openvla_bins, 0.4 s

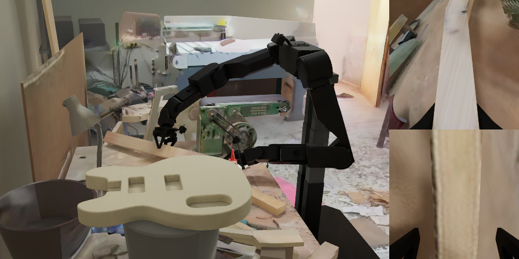R -144 88 1929, -11 94 -33, -46 -35 -82, 69. L 115 152 1786, -94 27 20, 29 30 91, 30. Camera 803, 0 -94 -34

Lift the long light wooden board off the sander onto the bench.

132 108 134 128 128 127 178 128 128 128 128 128 128 0
